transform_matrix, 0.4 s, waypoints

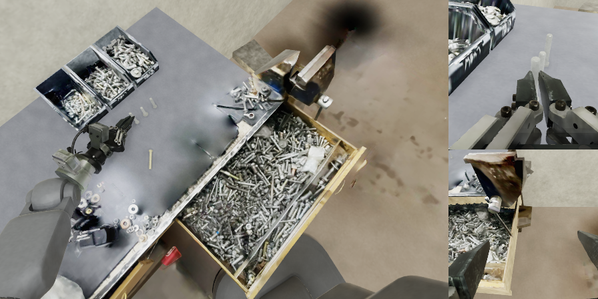R 303 -570 227, 72 40 -57, 49 -87 -1, 88. L 699 179 48, 58 -75 -31, -79 -62 1, 8. Camera 271 92 713, 29 -16 -94, -48 -88 0
right matrix: 0.500 0.489 0.715 0.303 0.274 -0.872 0.405 -0.570 0.822 -0.007 -0.570 0.227; gripper: 0.088
left matrix: 0.198 -0.788 0.584 0.699 -0.239 -0.616 -0.751 0.179 0.951 0.009 -0.310 0.048; gripper: 0.008

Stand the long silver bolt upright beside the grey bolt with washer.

left matrix: 0.196 -0.789 0.582 0.699 -0.244 -0.614 -0.751 0.181 0.950 0.005 -0.313 0.042; gripper: 0.000
